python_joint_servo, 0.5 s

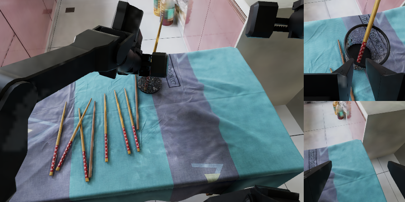R joints -20 69 75 -45 0 -1, 329 -350 287, 72 -26 -65, -33 -94 2, 86. L joints -33 111 86 -26 0 -12, 429 -46 123, 53 -34 -78, -39 -91 13, 18. Camera 14 8 550, 56 -13 -82, -20 -98 1
right.servo_j([-0.347, 1.212, 1.307, -0.794, 0.000, -0.020])
right.gripper.move(0.086)
left.servo_j([-0.575, 1.933, 1.497, -0.458, -0.004, -0.213])
left.gripper.move(0.018)

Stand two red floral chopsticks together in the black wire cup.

left.servo_j([-0.536, 2.098, 1.685, -1.046, 0.003, -0.522])
left.gripper.move(0.049)
